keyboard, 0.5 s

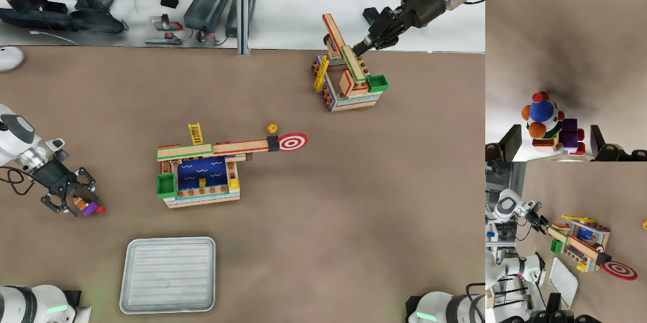R 266 483 530, -77 58 -27, 51 81 31, 0. L -472 877 294, 51 72 -47, 67 1 74, 71. Camera 904, 0 89 45, 100 -1 0

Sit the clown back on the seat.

L> a1 s1 x1
